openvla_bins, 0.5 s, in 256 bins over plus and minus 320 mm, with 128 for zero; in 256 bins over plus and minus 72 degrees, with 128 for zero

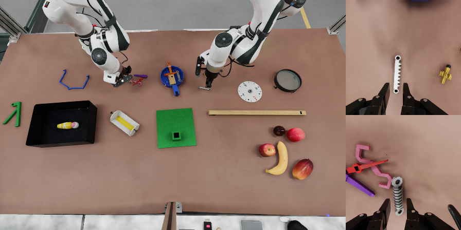R -308 -252 1059, 3 2 100, -87 50 2, 30. L 212 -188 998, 1 33 94, 18 -93 33, 25. Camera 939, -2 -33 -94

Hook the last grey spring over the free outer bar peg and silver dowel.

128 128 128 128 128 128 86 128 128 128 128 128 128 69
